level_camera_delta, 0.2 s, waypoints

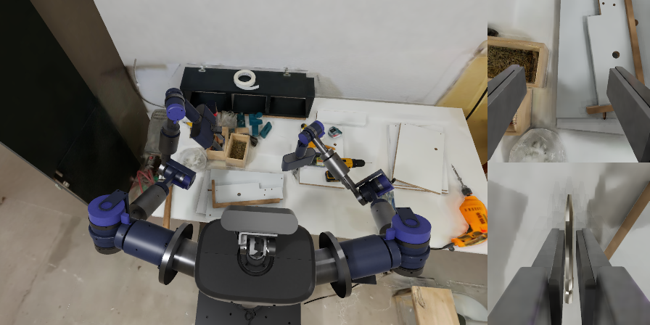R 260 1274 663, 1 100 -1, 95 -1 32, 6. L -100 987 654, 45 89 -3, -6 0 -100, 50. Camera 1314, 0 87 49, 100 0 0

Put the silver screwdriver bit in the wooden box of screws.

R482472507500509500494 L504503498500501500501
